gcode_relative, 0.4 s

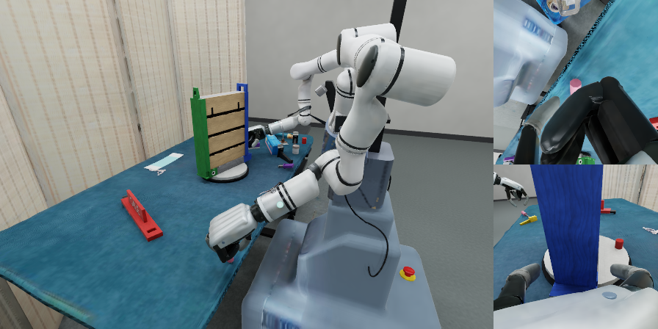R 435 -146 93, 14 96 -26, 99 -16 -5, 85, tips -5 74 142, -13 146 153, -15 87 76, -34 79 72, -51 80 66. L 220 473 52, 22 -35 -91, 86 52 0, 39, tips 3 89 128, 21 125 150, 21 87 84, 37 78 73, 54 80 67. Camera 1 906 486, 34 -85 -40, -93 -37 -1

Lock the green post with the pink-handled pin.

T1 G91 G1 X0.8 Y10.2 Z-2.7 A0.0 B0.0 C0.0 S80.6
T2 G91 G1 X0.0 Y0.0 Z0.0 A0.0 B0.0 C0.0 S36.6
